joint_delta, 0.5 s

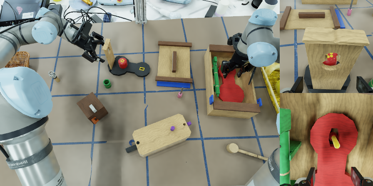R joints 74 -62 97 -118 -94 -15, 592 -417 56, -15 -3 -99, 0 -100 3, 62. L joints -80 -138 -67 -91 46 123, 722 179 92, -19 -74 -65, -98 22 3, 86. Camera 174 -3 817, 41 3 -91, -3 -100 -4

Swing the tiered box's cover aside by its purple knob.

R500501500500500500499 L514512528453505518460
